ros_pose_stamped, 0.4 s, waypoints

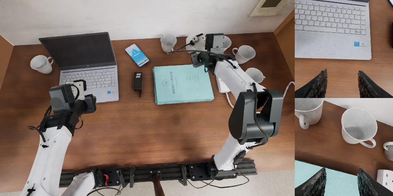R 537 -246 124, 67 3 -74, 25 -95 20, 41. L 323 268 141, 60 -7 -80, 5 -99 12, 42. Camera 66 25 789, 36 -2 -93, -6 -100 -1
right_pose: {position: {x: 0.5370, y: -0.2459, z: 0.1240}, orientation: {x: 0.919, y: 0.155, z: 0.359, w: 0.046}}
right_gripper: {position: 0.0411}
left_pose: {position: {x: 0.3234, y: 0.2684, z: 0.1407}, orientation: {x: 0.947, y: 0.043, z: 0.314, w: 0.049}}
left_gripper: {position: 0.0415}

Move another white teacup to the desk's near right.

right_pose: {position: {x: 0.6088, y: -0.2319, z: 0.1132}, orientation: {x: 0.910, y: 0.159, z: 0.380, w: 0.038}}
right_gripper: {position: 0.0421}
left_pose: {position: {x: 0.3369, y: 0.3615, z: 0.1382}, orientation: {x: 0.938, y: 0.108, z: 0.326, w: 0.038}}
left_gripper: {position: 0.0424}
